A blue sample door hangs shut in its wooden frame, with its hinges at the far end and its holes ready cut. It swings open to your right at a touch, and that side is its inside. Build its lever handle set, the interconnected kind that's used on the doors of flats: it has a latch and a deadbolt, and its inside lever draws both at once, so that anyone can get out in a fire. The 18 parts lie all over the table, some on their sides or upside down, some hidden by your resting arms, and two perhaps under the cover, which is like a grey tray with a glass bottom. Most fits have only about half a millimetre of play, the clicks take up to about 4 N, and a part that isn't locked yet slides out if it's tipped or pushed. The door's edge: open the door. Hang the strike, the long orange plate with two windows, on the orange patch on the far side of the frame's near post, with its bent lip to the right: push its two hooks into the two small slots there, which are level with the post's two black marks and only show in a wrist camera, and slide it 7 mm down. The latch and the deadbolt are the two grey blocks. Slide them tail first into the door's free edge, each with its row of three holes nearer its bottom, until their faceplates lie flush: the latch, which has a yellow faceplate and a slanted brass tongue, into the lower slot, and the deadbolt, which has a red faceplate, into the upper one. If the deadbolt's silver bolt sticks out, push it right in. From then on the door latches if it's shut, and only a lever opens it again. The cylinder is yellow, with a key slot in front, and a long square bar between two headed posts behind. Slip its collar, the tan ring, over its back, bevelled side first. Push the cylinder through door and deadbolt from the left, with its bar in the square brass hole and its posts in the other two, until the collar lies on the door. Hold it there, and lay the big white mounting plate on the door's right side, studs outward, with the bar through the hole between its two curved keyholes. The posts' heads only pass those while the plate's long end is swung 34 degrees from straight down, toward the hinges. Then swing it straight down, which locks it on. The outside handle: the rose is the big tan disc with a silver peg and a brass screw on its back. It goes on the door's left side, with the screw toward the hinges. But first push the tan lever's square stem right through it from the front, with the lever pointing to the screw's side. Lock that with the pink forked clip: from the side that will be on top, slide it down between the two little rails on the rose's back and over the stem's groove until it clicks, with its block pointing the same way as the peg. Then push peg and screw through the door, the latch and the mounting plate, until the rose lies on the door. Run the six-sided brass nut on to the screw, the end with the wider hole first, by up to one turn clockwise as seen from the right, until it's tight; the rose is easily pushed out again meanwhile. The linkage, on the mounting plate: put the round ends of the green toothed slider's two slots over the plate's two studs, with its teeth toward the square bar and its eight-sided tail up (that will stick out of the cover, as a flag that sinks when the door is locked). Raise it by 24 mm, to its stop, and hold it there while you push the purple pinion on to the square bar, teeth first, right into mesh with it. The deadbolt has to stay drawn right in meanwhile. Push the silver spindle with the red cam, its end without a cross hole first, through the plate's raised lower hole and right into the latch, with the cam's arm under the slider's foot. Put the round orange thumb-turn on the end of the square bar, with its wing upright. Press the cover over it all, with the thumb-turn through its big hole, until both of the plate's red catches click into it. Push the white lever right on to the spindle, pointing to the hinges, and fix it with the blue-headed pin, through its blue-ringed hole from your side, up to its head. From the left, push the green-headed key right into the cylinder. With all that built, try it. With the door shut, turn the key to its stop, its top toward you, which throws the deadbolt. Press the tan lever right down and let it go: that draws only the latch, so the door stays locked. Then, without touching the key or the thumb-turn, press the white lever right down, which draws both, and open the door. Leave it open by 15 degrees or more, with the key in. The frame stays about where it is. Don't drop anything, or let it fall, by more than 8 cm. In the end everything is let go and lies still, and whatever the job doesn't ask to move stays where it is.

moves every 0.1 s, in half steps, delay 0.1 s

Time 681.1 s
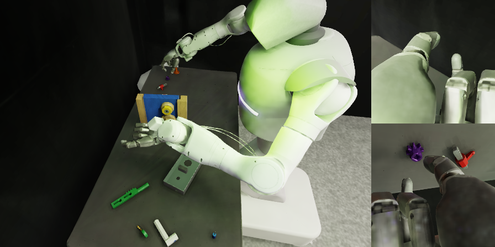C546 R470693555485599491573505431032e569608542 L439657379405481477470559575034e558642335

L487428548448520532500e472470495
L493428550448520534500e474470495
L497430551448520534500e474468495
L502434556447520536500e474466495
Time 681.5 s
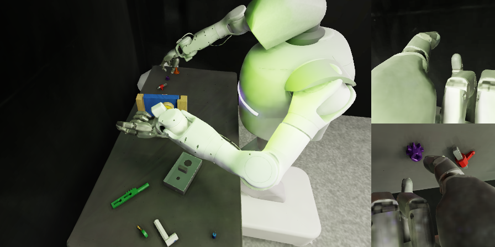C546 R470693555485599491573505431032e569608542 L437644388410457500464574556034e553636334

L507436558445518535500e476464496
L514442557445518537500e477464494
L518448557445518537500e479462492
L521456555442518538500e481462493
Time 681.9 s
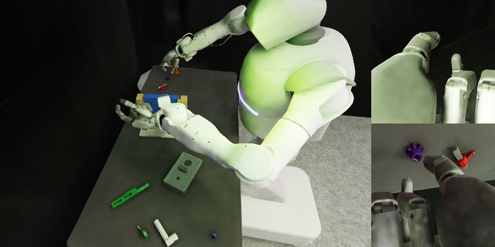C546 R470693555485599491573505431032e569608542 L438630400426441533449581530034e548629333

L525464554442518538500e483460493
L528474551442516538500e484460492
L531482547442516538500e486460492
L532492542442516538500e488458491
